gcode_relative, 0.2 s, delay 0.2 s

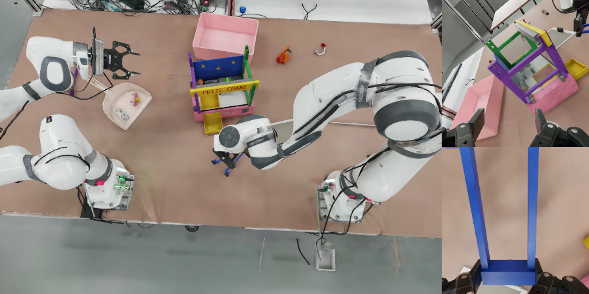R 150 -74 71, 25 -20 -95, 66 75 2, 61. L 399 369 295, 22 -87 -45, -83 8 -55, 64. Camera -207 10 1090, 32 1 -95, 5 -100 1

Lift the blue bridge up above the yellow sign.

T1 G91 G1 X5.5 Y0.1 Z9.5 A4.0 B-1.3 C-1.8 S19.9
T2 G91 G1 X-0.4 Y-16.8 Z16.2 A3.0 B3.3 C-0.7 S59.7
